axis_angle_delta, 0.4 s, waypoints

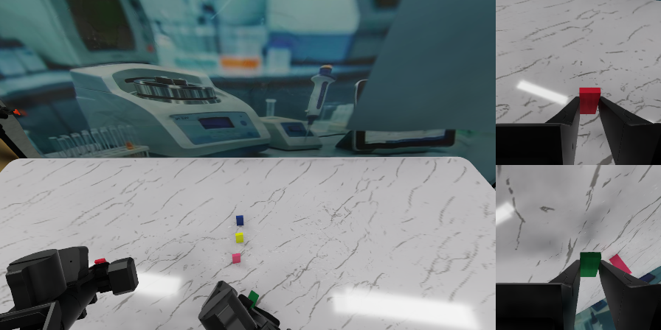R 319 -10 48, 59 7 -80, 43 82 39, 17. L 386 318 79, 72 18 -67, 24 -97 0, 17. Camera 182 -11 619, 69 1 -72, 1 -100 -1

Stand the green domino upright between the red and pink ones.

right position: 1.1 0.8 -0.1; rotation: 0.68 -0.06 -0.73 25.0; gripper: 1.3
left position: 0.0 0.0 0.0; rotation: -0.53 0.18 0.83 0.2; gripper: 1.4
